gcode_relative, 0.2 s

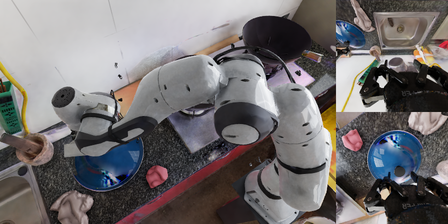R 479 39 130, 0 -1 -100, 43 90 0, 72. L 349 511 412, 48 0 -88, 0 100 0, 88. Camera 51 -23 971, 42 -26 -87, -53 -85 0

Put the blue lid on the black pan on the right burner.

T1 G91 G1 X2.1 Y-0.4 Z-23.9 A0.0 B0.0 C0.0 S71.9
